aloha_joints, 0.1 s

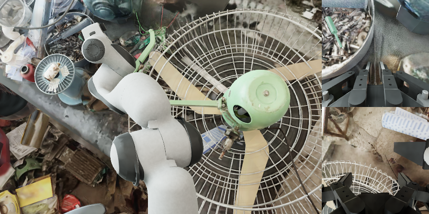R joints 0 -40 1 -153 0 113 45, 336 -304 318, 1 -1 -100, -100 -1 -1, 85. L joints 1 63 28 -77 -50 158 -19, 746 648 23, 40 21 -89, 45 -89 0, 16. Camera 260 234 1140, 21 16 -96, 5 -99 -15
[0.018, 1.108, 0.494, -1.343, -0.874, 2.751, -0.328, 0.18, -0.002, -0.701, 0.011, -2.662, -0.009, 1.972, 0.792, 1.00]

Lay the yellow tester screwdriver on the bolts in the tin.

[0.018, 1.108, 0.494, -1.343, -0.873, 2.749, -0.329, 0.17, -0.002, -0.701, 0.011, -2.662, -0.009, 1.972, 0.792, 1.00]
